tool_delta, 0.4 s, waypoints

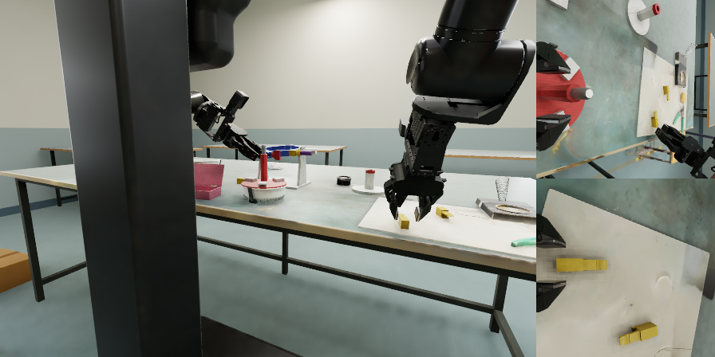R 296 173 547, 15 87 48, 95 0 -30, 35. L -34 76 839, 75 58 -32, -39 0 -92, 44. Camera 212, 0 18 98, 100 0 0

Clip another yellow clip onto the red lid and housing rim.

R500500523500500500499 L500500523500500500501
